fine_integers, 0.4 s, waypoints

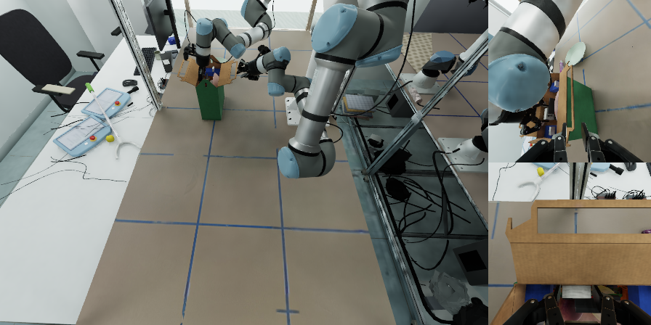R 664 12 230, 20 -1 -98, -1 -100 1, 57. L 430 69 319, 60 -51 -61, -70 2 -71, 29. Camera 388 1115 996, 1 -56 -83, -100 -3 1
66388,1220,23034,31173,-166,3111,5729,43035,6943,31867,-16399,21055,-12806,2871

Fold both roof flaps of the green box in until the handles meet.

66476,1218,25536,31200,-386,3244,5689,43048,6980,31786,-16500,21058,-12863,2893
